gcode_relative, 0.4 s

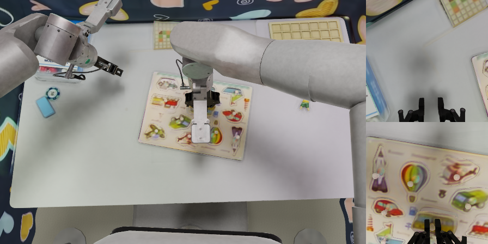R 404 -30 46, -11 -9 -99, 0 100 -9, 8. L 504 226 83, 26 -13 -96, -43 -90 0, 22. Camera 135 13 839, 28 1 -96, 1 -100 -1

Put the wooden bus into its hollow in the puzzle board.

T1 G91 G1 X0.0 Y-0.2 Z-10.2 A0.0 B0.1 C-0.1 S0.0
T2 G91 G1 X0.0 Y0.0 Z0.0 A0.0 B0.0 C0.0 S22.3
